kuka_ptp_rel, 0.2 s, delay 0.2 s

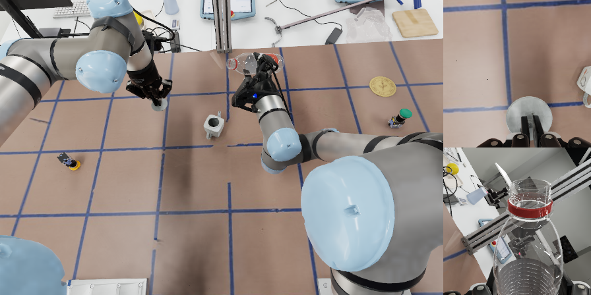R joints 103 -52 109 -231 -92 -58, 708 -83 250, 97 20 -13, 21 -49 84, 61. L joints -93 -110 -86 -75 90 -1, 613 207 212, 0 0 -100, -5 -100 0, 8. Camera 179 -16 810, 41 4 -91, -1 -100 -5

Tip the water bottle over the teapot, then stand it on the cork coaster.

R: PTP_REL {A1 -1.19, A2 0.27, A3 -0.47, A4 0.74, A5 -0.46, A6 2.22}
R: GRIP(60.5)
L: GRIP(0.2)
